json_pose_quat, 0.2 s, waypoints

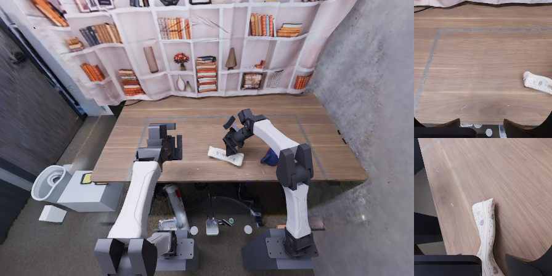R 426 -37 86, 7 64 -77, 86 -43 -28, 73. L 330 247 205, 69 1 -72, 0 -100 -1, 73. Camera -68 77 822, 62 1 -78, -1 -100 -2
{"right": {"position": [0.426, -0.037, 0.086], "rotation": [0.280, -0.823, -0.455, -0.196], "gripper": 0.073}, "left": {"position": [0.330, 0.247, 0.205], "rotation": [0.005, -0.928, 0.004, -0.373], "gripper": 0.073}}

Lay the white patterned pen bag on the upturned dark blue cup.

{"right": {"position": [0.435, -0.018, 0.062], "rotation": [0.275, -0.823, -0.451, -0.209], "gripper": 0.074}}
